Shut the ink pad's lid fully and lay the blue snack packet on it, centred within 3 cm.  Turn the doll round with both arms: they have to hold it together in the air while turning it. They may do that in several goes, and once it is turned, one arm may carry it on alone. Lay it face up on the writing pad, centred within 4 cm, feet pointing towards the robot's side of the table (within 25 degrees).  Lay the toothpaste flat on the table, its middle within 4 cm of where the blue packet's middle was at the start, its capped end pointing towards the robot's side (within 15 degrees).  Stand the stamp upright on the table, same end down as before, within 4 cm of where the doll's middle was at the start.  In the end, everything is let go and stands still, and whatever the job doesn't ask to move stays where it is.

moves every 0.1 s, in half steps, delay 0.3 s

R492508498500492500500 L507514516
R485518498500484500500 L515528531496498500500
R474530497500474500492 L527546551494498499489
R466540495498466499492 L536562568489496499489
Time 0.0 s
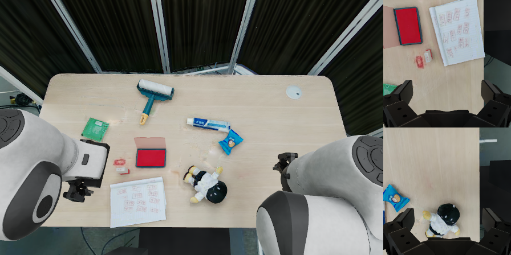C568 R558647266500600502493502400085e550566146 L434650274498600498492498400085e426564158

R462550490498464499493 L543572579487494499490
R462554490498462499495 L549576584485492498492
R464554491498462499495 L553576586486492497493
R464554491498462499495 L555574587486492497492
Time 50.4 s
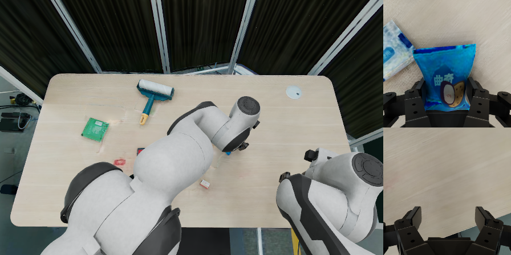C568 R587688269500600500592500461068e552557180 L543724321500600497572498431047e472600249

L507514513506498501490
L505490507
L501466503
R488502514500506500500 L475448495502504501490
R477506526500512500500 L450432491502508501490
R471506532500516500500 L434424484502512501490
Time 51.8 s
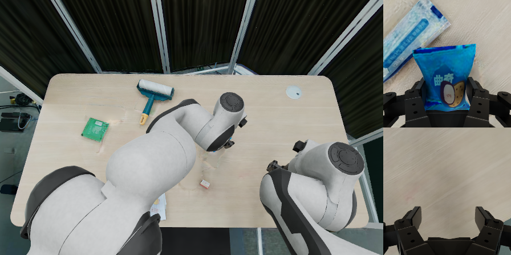C568 R577687277501600502584500446068e550557183 L527716321499600500564501423047e464589245

R446530577495530504500 L413472459501522498490
R445530579494534503500 L410472457500524500490
R436530586495536502500 L400472454500528500490
R448530574495530502500 L418474459500522500490
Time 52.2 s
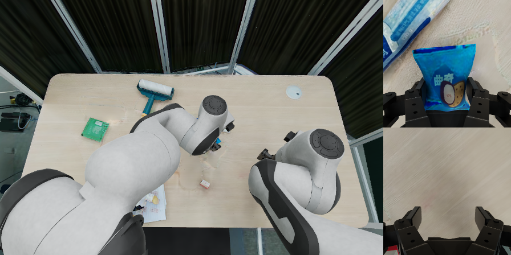C568 R569689286501600502575501434068e552558191 L514716319500600500556500417047e458583243

R447532576495528502500 L413474459500524500490
R448534577494530499500 L411474458501524498490
R445534584494534499500 L403476456501528498490
R454532571495528497500 L420476458501522498490
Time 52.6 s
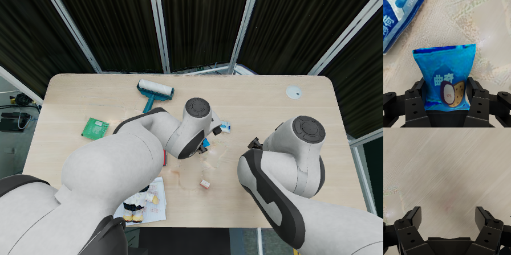C568 R561690294499600502566502425068e553558198 L503716316500600499549500413047e453579241

R450534573494528499500 L415476455500524500490
R448534577494530499500 L413476454500524500490
R443534583494534499500 L406476455500528500490
R454532571493528496500 L425476458501522498490
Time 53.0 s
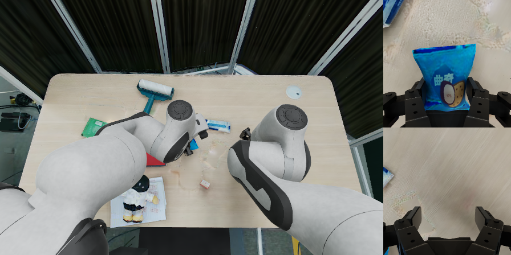C568 R553691303499600502554503416068e554560206 L490715314500600499540499408047e447575239

R451534571493528496500 L420476458501522498490
R450536573493532496500 L417476456501524498490
R444536581492536498500 L407476453501528498490
R456534567490528497500 L426478457501522498490
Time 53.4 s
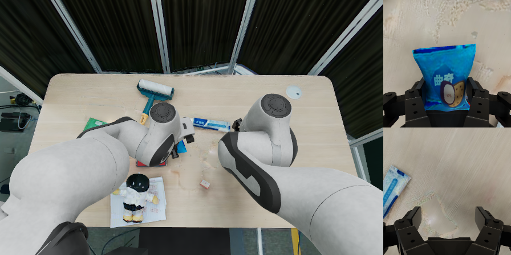C568 R546692310498600503543504410068e554563212 L480715312500600499531499405047e443572237

R453538572491528495500 L430476457501520498490
R453540577491532495500 L436478458501518498490
R446540585494536494500 L436478458501520498490
R441542591492538493500 L452478462501516498490
